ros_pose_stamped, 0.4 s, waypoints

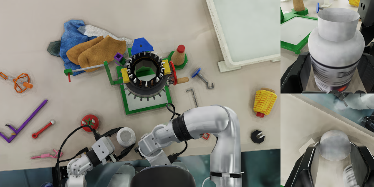R 158 8 16, 0 -1 -100, -51 86 -1, 38. L 193 76 45, 51 -83 -21, -85 -52 0, 56. Camera 90 39 927, 26 -1 -96, -4 -100 0
right_pose: {position: {x: 0.1580, y: 0.0082, z: 0.0165}, orientation: {x: -0.262, y: 0.965, z: -0.006, w: 0.000}}
right_gripper: {position: 0.0376}
left_pose: {position: {x: 0.1926, y: 0.0764, z: 0.0451}, orientation: {x: 0.680, y: -0.380, z: 0.547, w: 0.307}}
left_gripper: {position: 0.0557}

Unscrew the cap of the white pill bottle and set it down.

right_pose: {position: {x: 0.1565, y: 0.0084, z: 0.0153}, orientation: {x: -0.265, y: 0.964, z: -0.005, w: 0.000}}
right_gripper: {position: 0.0000}
left_gripper: {position: 0.0155}
